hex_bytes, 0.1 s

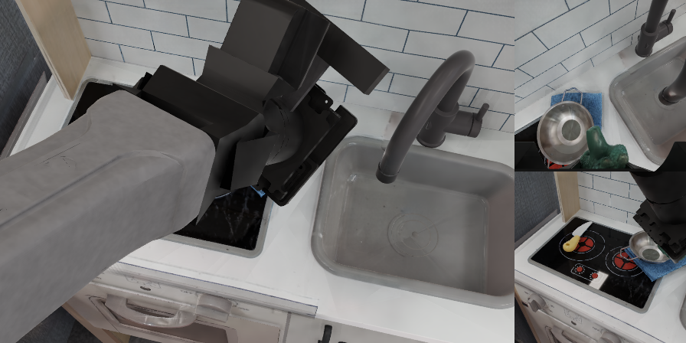R 15 494 280, 33 79 52, 72 15 -67, 42. Camera 597, 0 88 48, 100 0 0

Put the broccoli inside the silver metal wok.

82675C834843872740835
